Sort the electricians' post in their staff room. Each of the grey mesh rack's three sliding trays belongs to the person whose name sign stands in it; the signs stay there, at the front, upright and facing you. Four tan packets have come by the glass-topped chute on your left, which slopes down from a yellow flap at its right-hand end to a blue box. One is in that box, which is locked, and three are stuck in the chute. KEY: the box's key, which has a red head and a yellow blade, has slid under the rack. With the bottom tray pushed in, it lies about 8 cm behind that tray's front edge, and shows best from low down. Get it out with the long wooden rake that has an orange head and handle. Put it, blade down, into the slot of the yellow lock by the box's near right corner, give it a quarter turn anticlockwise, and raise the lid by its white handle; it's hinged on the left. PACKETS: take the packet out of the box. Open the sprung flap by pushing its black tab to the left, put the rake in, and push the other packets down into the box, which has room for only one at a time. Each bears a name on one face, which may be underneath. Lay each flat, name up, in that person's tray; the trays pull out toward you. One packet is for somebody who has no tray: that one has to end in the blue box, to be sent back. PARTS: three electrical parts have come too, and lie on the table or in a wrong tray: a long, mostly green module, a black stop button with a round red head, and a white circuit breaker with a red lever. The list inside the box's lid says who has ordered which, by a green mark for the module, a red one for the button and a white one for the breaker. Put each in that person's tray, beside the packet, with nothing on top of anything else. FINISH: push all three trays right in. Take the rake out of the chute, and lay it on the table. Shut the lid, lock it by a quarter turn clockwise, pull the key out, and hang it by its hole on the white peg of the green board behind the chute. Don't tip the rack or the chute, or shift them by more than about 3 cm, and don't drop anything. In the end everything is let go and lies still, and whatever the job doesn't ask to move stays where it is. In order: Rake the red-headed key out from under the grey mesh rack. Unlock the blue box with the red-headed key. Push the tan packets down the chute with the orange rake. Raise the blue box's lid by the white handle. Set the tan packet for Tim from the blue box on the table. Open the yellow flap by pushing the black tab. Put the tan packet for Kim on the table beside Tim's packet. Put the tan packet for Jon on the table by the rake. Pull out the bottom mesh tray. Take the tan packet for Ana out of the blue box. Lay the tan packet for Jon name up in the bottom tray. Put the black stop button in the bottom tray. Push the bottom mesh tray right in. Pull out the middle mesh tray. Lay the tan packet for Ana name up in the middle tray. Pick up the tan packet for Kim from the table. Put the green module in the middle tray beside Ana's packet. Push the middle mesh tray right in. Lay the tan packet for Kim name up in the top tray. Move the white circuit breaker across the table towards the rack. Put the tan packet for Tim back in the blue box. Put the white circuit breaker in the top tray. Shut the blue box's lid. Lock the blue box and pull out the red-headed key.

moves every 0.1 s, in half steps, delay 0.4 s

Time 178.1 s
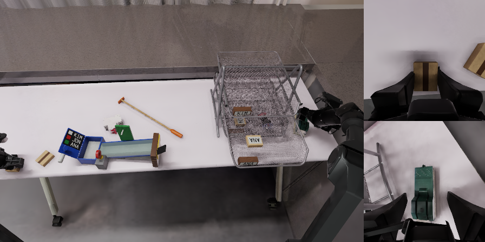C555 R631687383499586551591523464077 L341695337498597525600502500042

R483464503505496504500
R489476504
R494490501
hold
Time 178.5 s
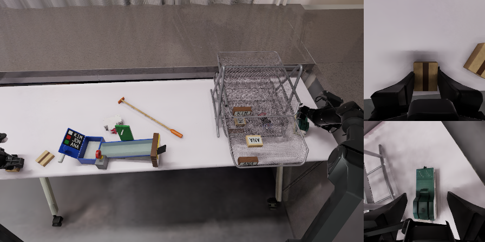C555 R630684384498586552591523465077 L341695337498597525600502500042

hold
hold
hold
hold
